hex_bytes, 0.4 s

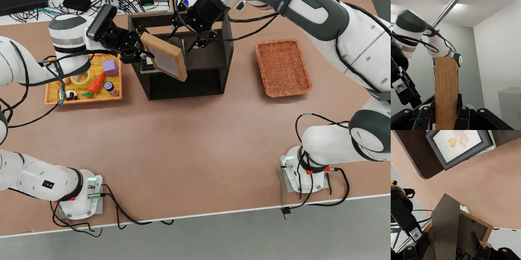R -55 597 479, -65 71 -29, 76 55 -35, 66. L -136 588 442, 85 -22 -48, -46 13 -88, 29. Camera 1113, -1 95 31, 100 1 0

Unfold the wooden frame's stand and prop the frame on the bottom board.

80A8186A87F580A7E544762C9298FF8DD8D77D7FF9
